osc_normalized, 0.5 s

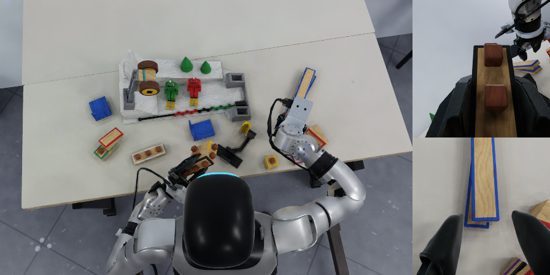R 320 -226 63, 62 -31 -72, -44 -90 0, 44. L 191 39 126, 57 -77 30, -50 -61 -61, 31. Camera -32 36 1013, 31 -1 -95, -4 -100 0

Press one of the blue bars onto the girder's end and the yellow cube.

[0.091, -0.037, -0.106, 0.006, 0.003, 0.001, -0.11, 0.000, 0.000, 0.000, 0.000, 0.000, 0.000, 0.57]
